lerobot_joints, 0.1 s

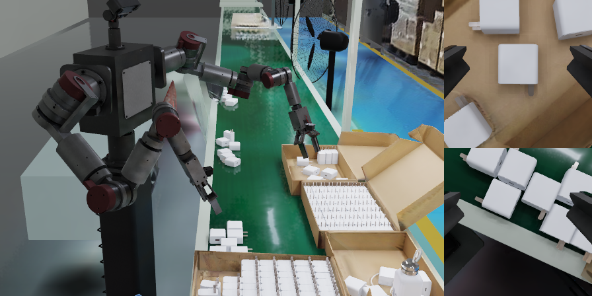R joints 139 -68 -86 -102 42 126 -11, 414 -261 135, 30 29 -91, 70 -72 0, 82. L joints 27 48 -32 -76 -60 72 -24, 593 408 88, 39 -14 -91, -34 -94 -1, 79. Camera 941 -1613 857, -32 88 -34, 94 35 0
{"right_j1.pos": 138.9, "right_j2.pos": -68.4, "right_j3.pos": -85.7, "right_j4.pos": -102.4, "right_j5.pos": 41.6, "right_j6.pos": 126.2, "right_j7.pos": -11.4, "right_grip.pos": 99, "left_j1.pos": 27.0, "left_j2.pos": 48.2, "left_j3.pos": -32.3, "left_j4.pos": -75.9, "left_j5.pos": -60.3, "left_j6.pos": 72.0, "left_j7.pos": -24.3, "left_grip.pos": 96}

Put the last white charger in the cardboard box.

{"right_j1.pos": 138.9, "right_j2.pos": -68.4, "right_j3.pos": -85.7, "right_j4.pos": -102.4, "right_j5.pos": 41.6, "right_j6.pos": 126.3, "right_j7.pos": -11.4, "right_grip.pos": 100, "left_j1.pos": 21.4, "left_j2.pos": 46.9, "left_j3.pos": -33.9, "left_j4.pos": -77.7, "left_j5.pos": -63.2, "left_j6.pos": 78.3, "left_j7.pos": -24.0, "left_grip.pos": 100}
